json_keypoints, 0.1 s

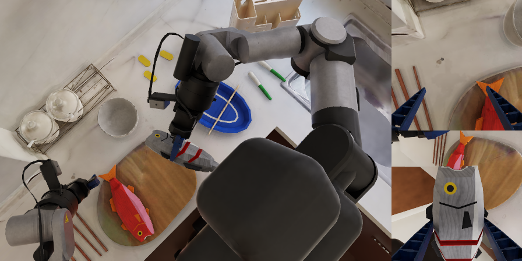R 263 -24 407, -24 67 -71, 26 -66 -71, 77. L 415 261 267, 33 -20 -92, -26 -96 11, 101. Camera 141 30 1240, 15 -15 -98, -70 -71 0
{"right": {"points": [292.6, -104.4, 491.5, 250.8, 7.3, 441.2, 276.2, -56.3, 372.4]}, "left": {"points": [375.6, 284.3, 377.5, 399.6, 202.7, 273.4, 431.0, 318.8, 260.0]}}

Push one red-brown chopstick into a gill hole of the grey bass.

{"right": {"points": [292.8, -104.5, 491.7, 256.4, -6.1, 426.9, 271.1, -43.0, 387.1]}, "left": {"points": [366.2, 320.8, 366.1, 388.9, 252.4, 252.7, 403.9, 372.3, 247.9]}}
